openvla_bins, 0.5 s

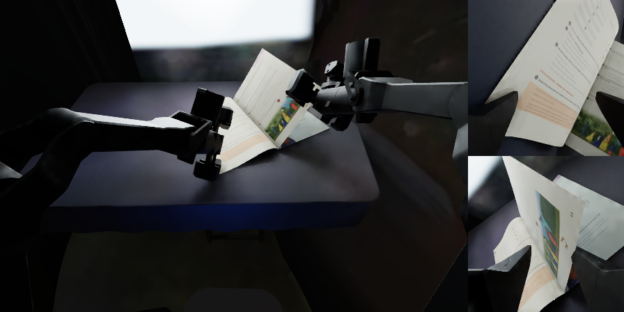R 185 -138 603, -32 -16 93, 83 44 36, 43. L -34 -33 636, 25 -1 97, 23 -97 -6, 86. Camera 489, -2 -68 -74

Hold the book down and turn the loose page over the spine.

110 132 116 150 129 87 121 128 128 128 128 128 128 255
